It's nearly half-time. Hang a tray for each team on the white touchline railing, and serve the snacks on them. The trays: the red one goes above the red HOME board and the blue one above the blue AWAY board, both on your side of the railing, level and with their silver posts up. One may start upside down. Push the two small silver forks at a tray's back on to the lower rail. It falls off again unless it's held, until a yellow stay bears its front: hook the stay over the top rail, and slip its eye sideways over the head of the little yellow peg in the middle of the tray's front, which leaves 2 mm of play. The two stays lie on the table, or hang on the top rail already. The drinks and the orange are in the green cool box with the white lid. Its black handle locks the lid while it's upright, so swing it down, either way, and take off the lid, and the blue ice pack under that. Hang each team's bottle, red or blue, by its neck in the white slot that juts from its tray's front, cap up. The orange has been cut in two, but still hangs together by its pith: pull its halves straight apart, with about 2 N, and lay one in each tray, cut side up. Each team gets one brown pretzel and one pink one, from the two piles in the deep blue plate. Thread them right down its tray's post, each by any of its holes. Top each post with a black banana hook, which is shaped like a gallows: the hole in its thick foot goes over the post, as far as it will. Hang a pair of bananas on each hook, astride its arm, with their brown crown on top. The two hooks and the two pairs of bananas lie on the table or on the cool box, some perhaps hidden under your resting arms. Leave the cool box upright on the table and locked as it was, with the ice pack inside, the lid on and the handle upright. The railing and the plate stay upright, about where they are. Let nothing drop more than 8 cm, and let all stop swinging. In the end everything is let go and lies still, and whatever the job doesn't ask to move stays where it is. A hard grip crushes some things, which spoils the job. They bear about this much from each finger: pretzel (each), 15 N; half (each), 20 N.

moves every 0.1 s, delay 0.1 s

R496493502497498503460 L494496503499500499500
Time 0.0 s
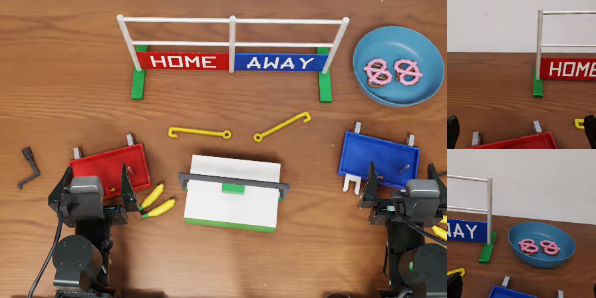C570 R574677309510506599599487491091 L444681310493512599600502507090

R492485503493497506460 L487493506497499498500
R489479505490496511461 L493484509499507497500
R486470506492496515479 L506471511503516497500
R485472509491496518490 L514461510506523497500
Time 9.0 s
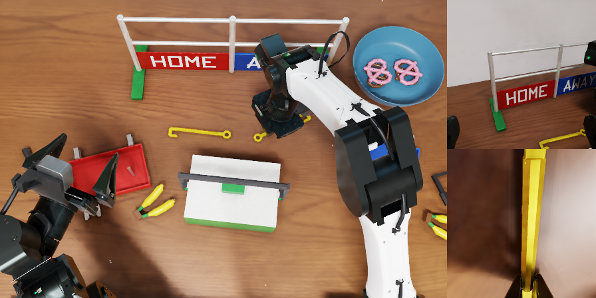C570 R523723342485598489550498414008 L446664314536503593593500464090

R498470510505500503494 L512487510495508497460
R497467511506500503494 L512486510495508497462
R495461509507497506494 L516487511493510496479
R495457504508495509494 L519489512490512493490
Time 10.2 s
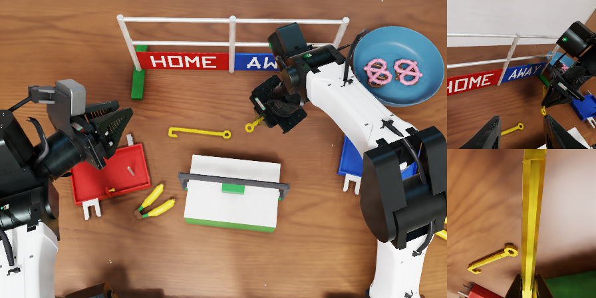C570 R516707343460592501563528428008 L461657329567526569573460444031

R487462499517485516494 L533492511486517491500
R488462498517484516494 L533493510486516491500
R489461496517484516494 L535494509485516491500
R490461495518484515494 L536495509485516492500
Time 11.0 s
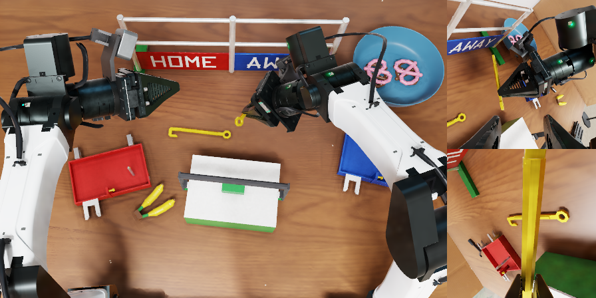C570 R509692341434574512565564460008 L481658339587536533549429449031

R492460490521484514494 L543505500484513492500
R492459489522484514494 L541504501486510492500
R493458487523484514494 L528500499490506494500
R494458486523483514494 L516497498493503495500
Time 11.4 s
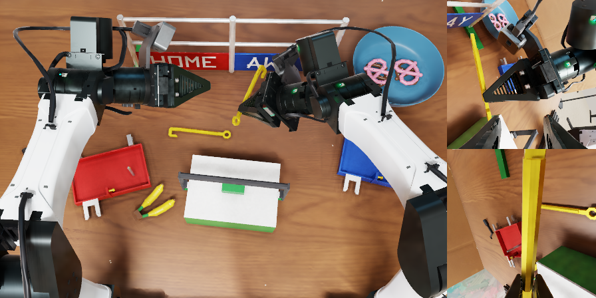C570 R507684338424563515561577481008 L494662340592536517540419457031

R497467488517487510494 L508495498497502496500
R498470488516488509494 L507495497499502497500
R498471488517489509494 L507495496499503497500
R499470489517490509494 L506495496500503497500
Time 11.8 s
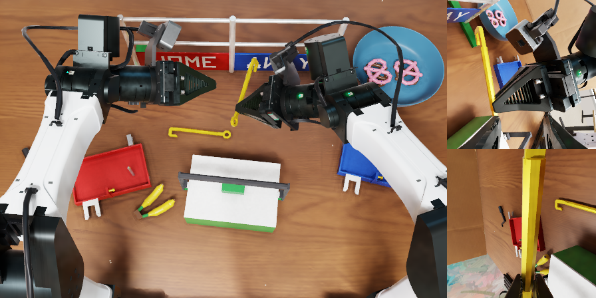C570 R505678335417554514554584500008 L495662340592535516539417461031

R499473491514492507494 L505496497500503497500
R500475491512493506494 L503498498
R500477491511494506494 L502499499
R501477491512494506494
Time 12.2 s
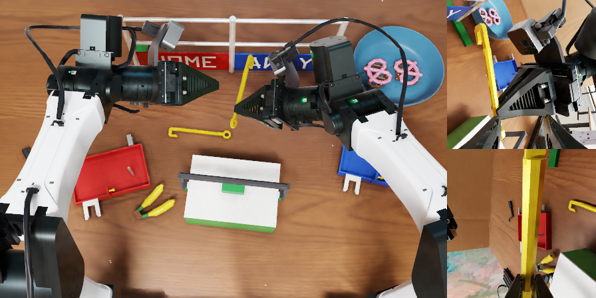C570 R505675333413548514549586512008 L497661339593533514536416460031

R501476491512494506494
R501476491512494506494
R501478492511494505494
R502481494509495504494
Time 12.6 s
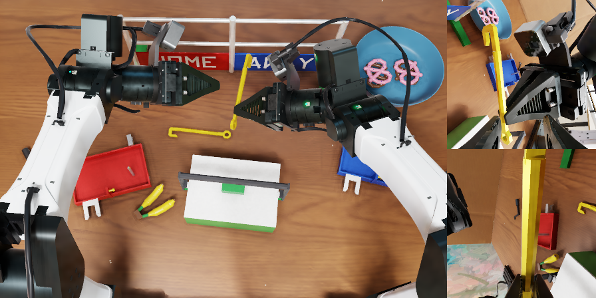C570 R505672331411544513546587520008 L497660339594533513535415460031

R502483496507497503494
R502484496506498503494
R502485496506498503494
R502485496506498503494
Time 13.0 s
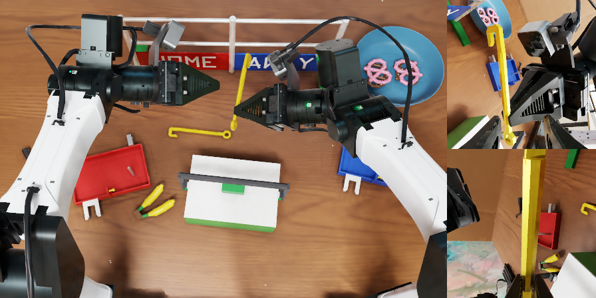C570 R505671331410542513544587523008 L497660339594533513535415460031

R501487498505498502494
R500493499503499501494
R500497500
R500498501
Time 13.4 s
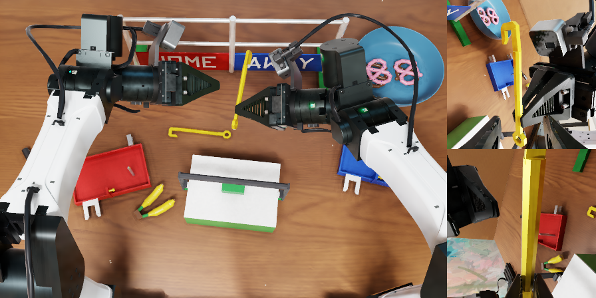C570 R505668330409540513542586527008 L497660339594533513535415460031

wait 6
L510505503500498502500
L518508506500497504500
L519514503496496504500
L515518502493495504500
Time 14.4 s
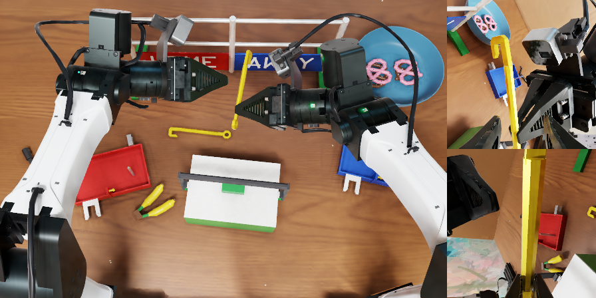C570 R505668330409540513542586528008 L501659341594532515535419454031

L510521501492495503500
L508522499491496503500
L506523499491496503500
L505522499492497503500
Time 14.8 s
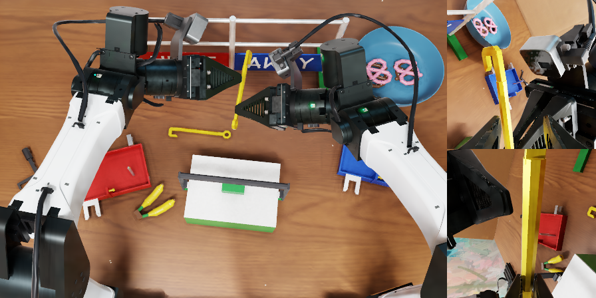C570 R505668330409540513542586528008 L506660342593533516537419454031

L505521498493497502500
L505520498494497502500
L505520498493497502500
L504520498493497502500
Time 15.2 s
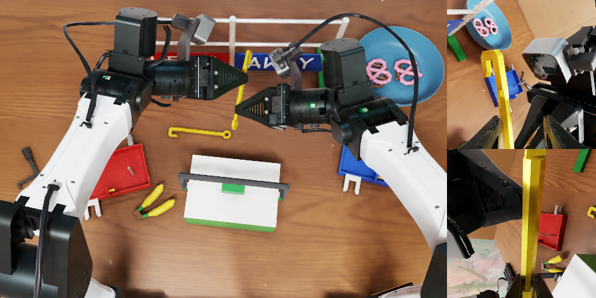C570 R505668330409540513542586528008 L509661343593533517537419455031

L503520497493498502500
R498498498 L501519496493498503500
R498498498 L500519495493498503500
R498498498 L500518495494499503500
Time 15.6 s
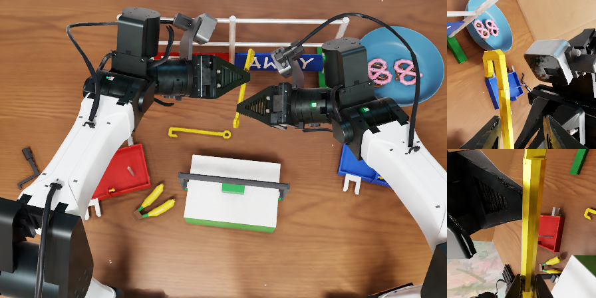C570 R506668331410541514543586527008 L509661344593533517537419456031

R499498499 L500518495493499503500
R499498499 L500518495494499502500
R499498499 L500515496495499502500
L498508498497499501500
R500502500 L498501500
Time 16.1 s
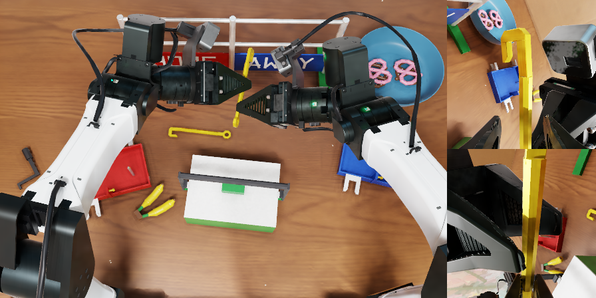C570 R506667330409540514542586528008 L510666342592536516539417460031

R500502500
R500503500
R500503500
R500503500
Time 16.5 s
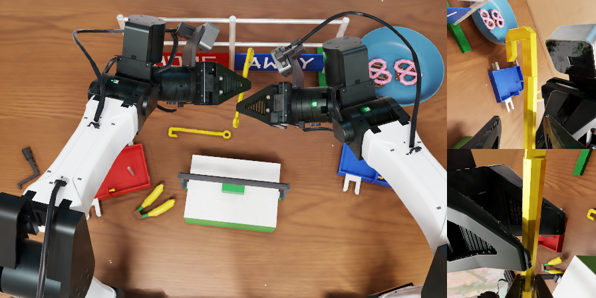C570 R506667330409540514542586528008 L510666342592536516540417461031

R500503500
R500502500
R500502500
R500502500
R500502500
R500502500
R500502500
R500502500
R500502500
R500502500
R500502500
R500502500
R500502500 L500499500501500500470
R500502500 L500499500501500500470
L500500501500499500491
L499501501500499501493
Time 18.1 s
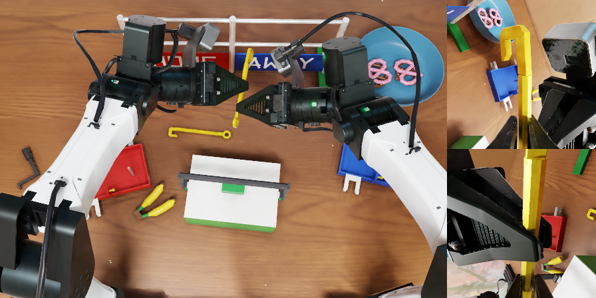C570 R505667330409540514542586528008 L510666342592536515539417461008

L499501501500499501493
L499501501501499501493
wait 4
R500501500499500500518
R500501500499500500518
R500501500499500500513
L502496500
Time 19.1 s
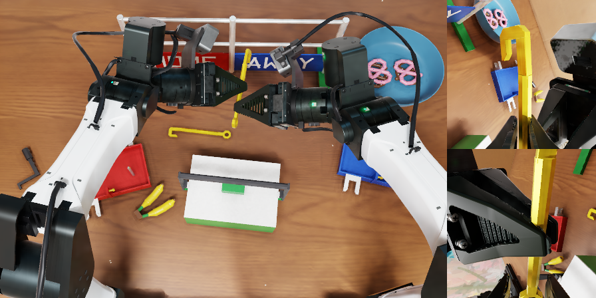C570 R505667330409540514542586528024 L509667342591538517541417462007

L502496499
L502496499
R508496503501501501500 L501496500
R516491505502503501500 L501496500
R525491503501502500500 L508494504
R530491499 L514492508502503499493
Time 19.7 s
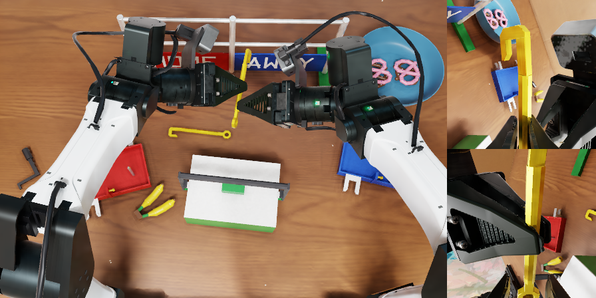C570 R509668331410541515543587523024 L509667342591537517541418461007

R530489501508499499500 L522494521502500502493
R528487505514498498500 L528499531501497505493
R520485505515498498500 L522506528499495506493
R520489506517498496500 L521511531498492508493
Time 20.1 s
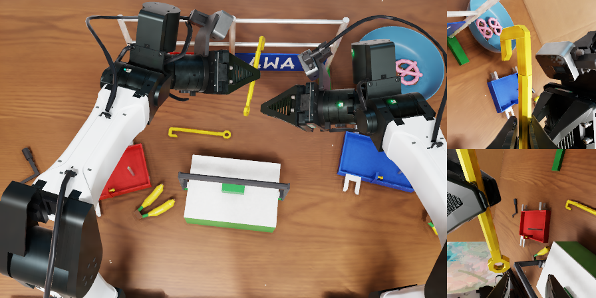C570 R518670331411543516546586521024 L516664347591537517541420456007

R523494506517498494500 L523511535499490510493
R521494506515498495500 L521510531499491508493
R526497509517498493500 L523512531500490509493
R532502511518499491500 L525513534500488509493
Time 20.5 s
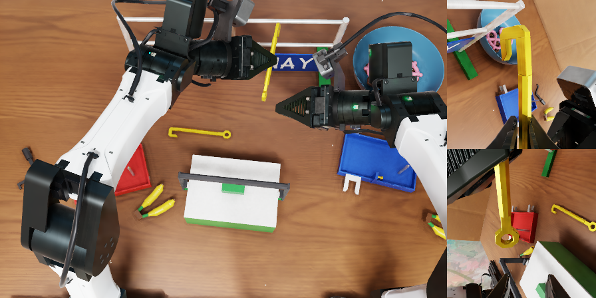C570 R524672332413546519549582529024 L523665355587543522549423458007

R529503511517499491500 L522512530500489508493
R531508510517498489500 L524514529500488508493
R534513508517497488500 L526515532500487509493
R530511509516497489500 L523514528500489508493
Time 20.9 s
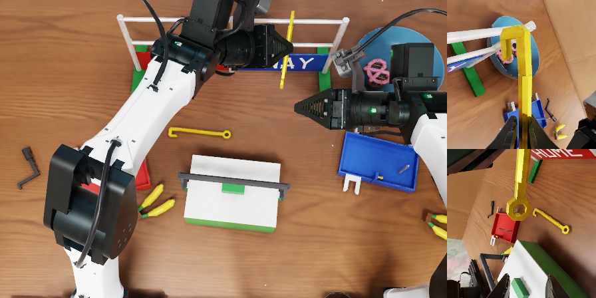C570 R534675333416549524555574538024 L531667362582548529557428460007

R532513507516496488500 L516516525500487508493
R535515503516495486500 L508517526500485509493
R531513504514496488500 L505514523500486508493
R533514502514494487500 L503512517499489506493
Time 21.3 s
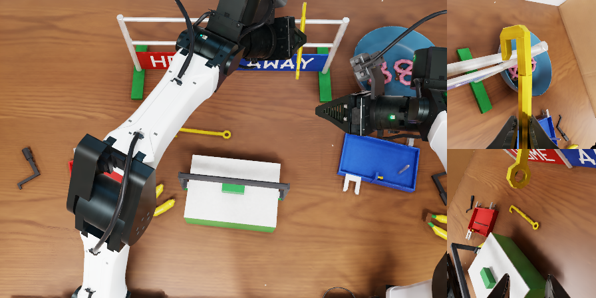C570 R544679334421554529561563547024 L537670368576554537565433464007

R535517498514493486500 L501510512499492504493
R531514500513494487500 L500508509499494502493
R533514498514492486500 L501507507499496502493
R535517493513491486500 L502507506499497501493
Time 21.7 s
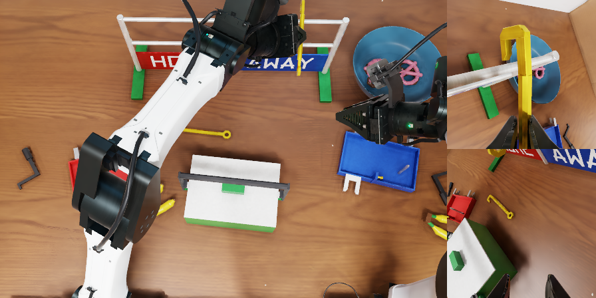C570 R554684334426559532566551555024 L537671370572556541569435467007

R531515495511492487500 L502507506499497501493
R532514493512491487500 L502507504499497501493
R533516488511489486500 L502504503
R530514490510490488500 L501500502
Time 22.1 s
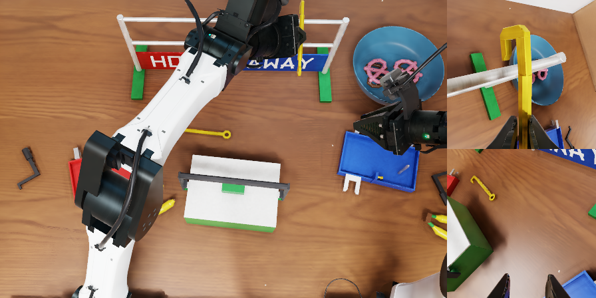C570 R564689331431564533567539563024 L537673371571557542570436469007

R530515487511487487500 L500498502
R531516482512485487500
R528514485511486488500
R528514481512484487500
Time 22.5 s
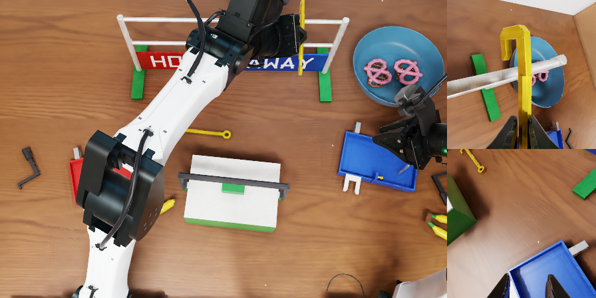C570 R575694325436569533564525573024 L537672371570557543570436470007

R527516476512482487500
R524514479510484489500
R520516477509483491500
R515516476507483493500
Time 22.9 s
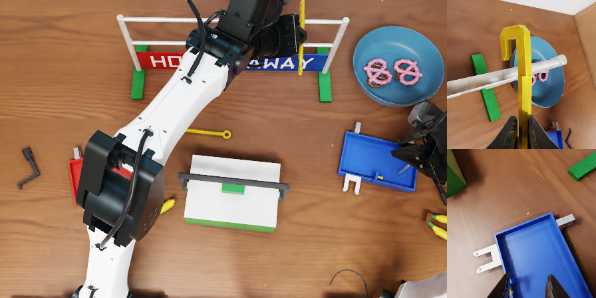C570 R582697320438572532556512582024 L537672371570557543570436470007

R515516476507484493500
R511513481506487494500
R507513483504489496500
R504514484502491498500
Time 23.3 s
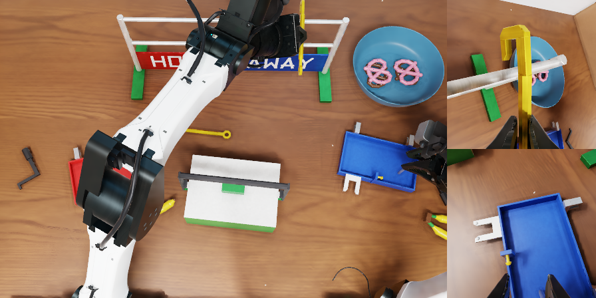C570 R588700315439574530545501589024 L537672371570557543570436470007

R503514485501493499500
R502513486500494499500
R502511487500495500500
R502511487500495500500
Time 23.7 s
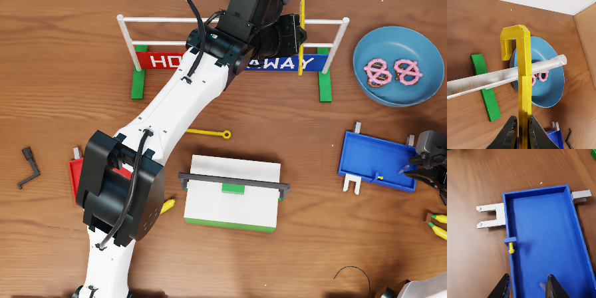C570 R589703313439574528541498591024 L537672371570557543570436470007

R502512487500496500500
R501511488499496500500
R500508490499497500500
R499506492
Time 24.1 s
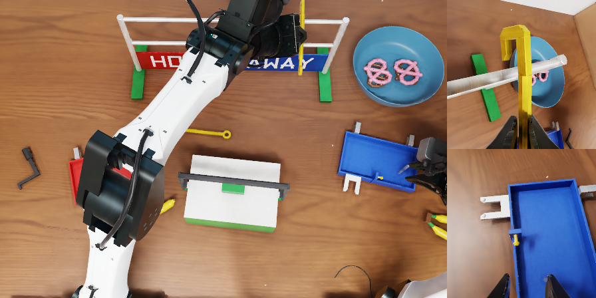C570 R591705311439574528537497593024 L537672371570557543570436470007

R499505493
R498505493
R499505494
R499504495
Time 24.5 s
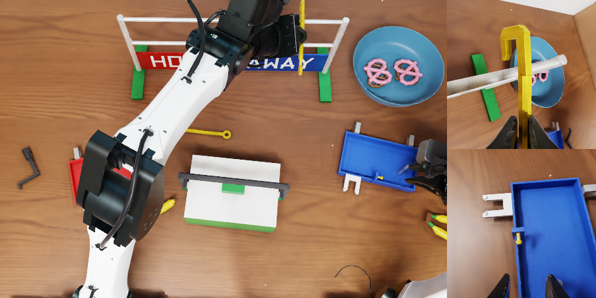C570 R590706310438574527537497593024 L537672371570557543570436470007

R500502497
R499501498
hold
hold
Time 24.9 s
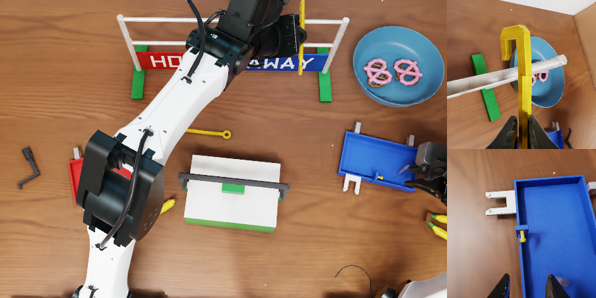C570 R590706310438574526536497593024 L537672371570557543570436470007

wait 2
R500509499
R500519499
R500523499
R500522499
R501512501
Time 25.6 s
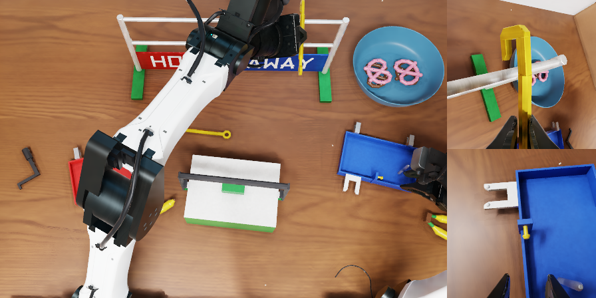C570 R590712309438574526536498593024 L537672371570557543570436470007

R501510501
R501510502
R501509501
R500509501
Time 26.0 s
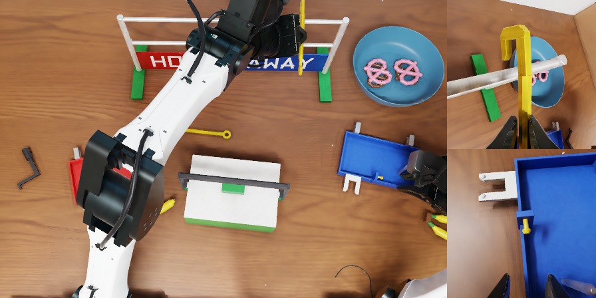C570 R590716309438574525536498593024 L537672371570557543570436470007

R501508501
R501508501
R501508501
R501509502
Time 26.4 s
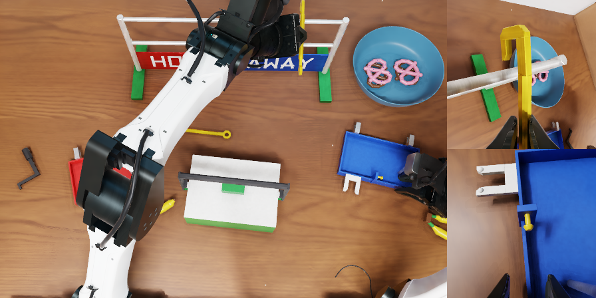C570 R590719309438574525536499593024 L537672371570557543570436470007

R501508501
R501505501
R501502501
R501501502
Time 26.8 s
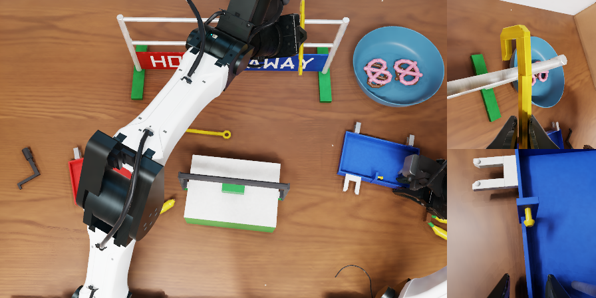C570 R590721309438574525536499593024 L537672371570557543570436470007

R501500502
R501500502
R501500502
hold
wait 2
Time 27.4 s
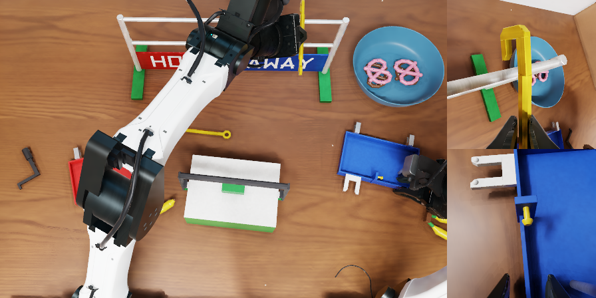C570 R590722309438574526536498593024 L537672371570557543570436470007

R500500501501500500476
R500500500501500500476
R500500500500500500494
hold
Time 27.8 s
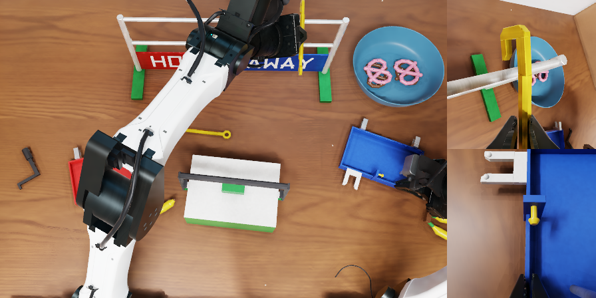C570 R590722309438574526536497593003 L537672371570557543570436470007

hold
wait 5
R501487507 L500503501
R502474515 L500507502500499502493
R505470520 L500508502
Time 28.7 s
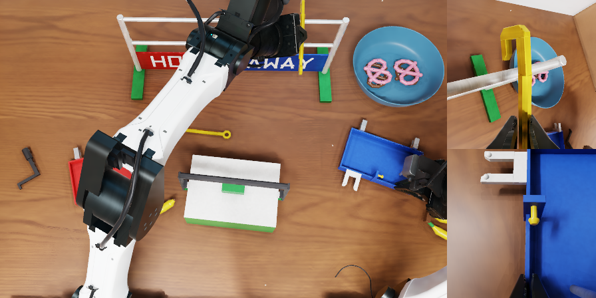C570 R590721308437574524536500593003 L538672372570556543570436469007

R495467522504497498498 L498509503
R480465516504494499498 L497508504500499501493
R476465513504494498498 L496506504
R474466514505493498498 L497508502
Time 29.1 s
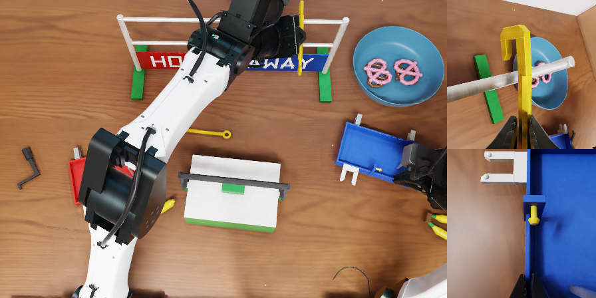C570 R586714311435574518531504595003 L538674373570557544571436470007

R470467512504493499498 L498510501
R467469511503492499498 L498513500
R468469520503493499498 L498513500
R470469529503494500498 L497512499
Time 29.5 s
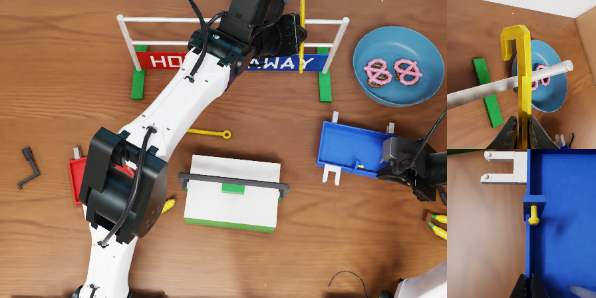C570 R575708311434575510521506598003 L538674373570556544571436469007

R471470533503495500498 L497511498
R471473535502496501498 L498511495
R470477536501497502498 L499512491
R470480536500497503498 L500514487
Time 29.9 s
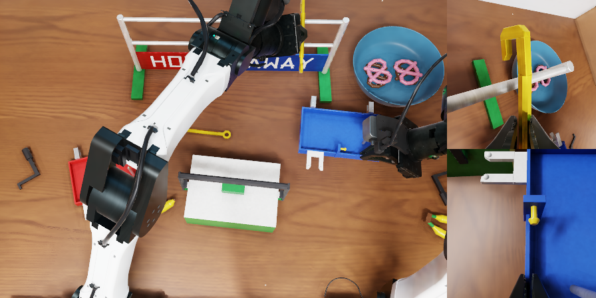C570 R567701320436576505512504599003 L538675374570556545570436469007

R467481535500498504498 L498513485498500502493
R465481535500498504498 L498506485
R464481533500498504498 L497507482498500502493
R464482530500498505498 L497506484498500502493
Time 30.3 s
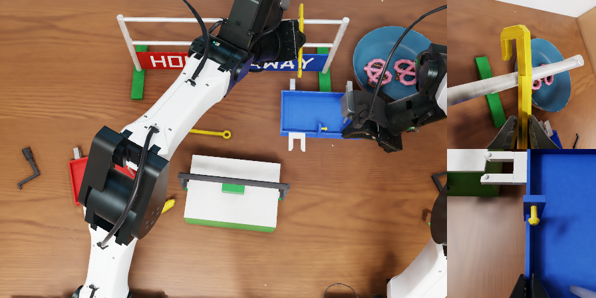C570 R558698330436577500506506600003 L538677373570555545571436469007

R467483526500499505498 L498504487498500502493
R470484522500499505498 L498503490
R473484518500500505498 L497503490
R479485515501500504498 L497503490
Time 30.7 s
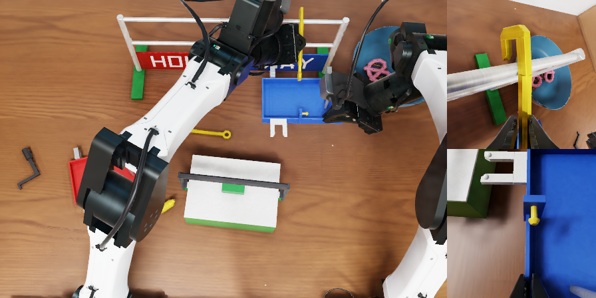C570 R549696337436577496503507600003 L538678372570556545571437469007

R483486514501500504498 L497503490
R485487515502500504498 L498502492
R486489515502500504498 L499501494
R486489513501500505498 L499500496
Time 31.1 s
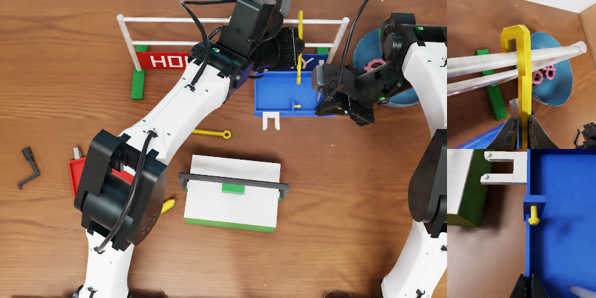C570 R546696340436577496502508600003 L537679370569557544571437469007

R486488513501500505498 L499500498
R486488513502500505498
R486488513502499504498
R487488510502499504498
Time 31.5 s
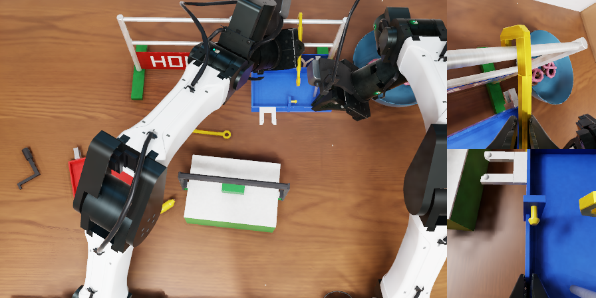C570 R545696343436576495502509600003 L537679369569557544572437470007

R489489508502500504498
R491489506502500504498
R491489505502500504498
R491489506503500504498
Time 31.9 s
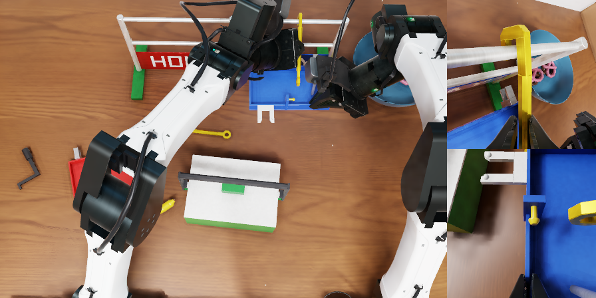C570 R544695343436576494502509600003 L537679369569558544572437470007

R491489505503500504498
R492490504502500504498
R495492504502500503498
R497495503
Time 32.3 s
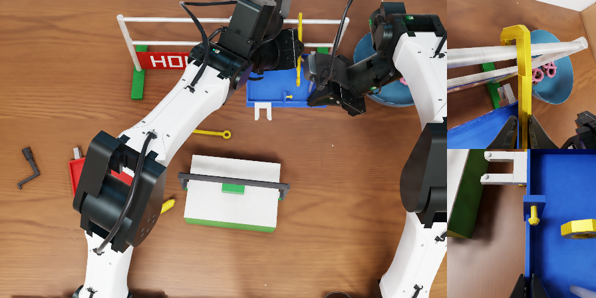C570 R542694344434575495502508600003 L537679369569558544572437470007

R499498501
hold
hold
hold
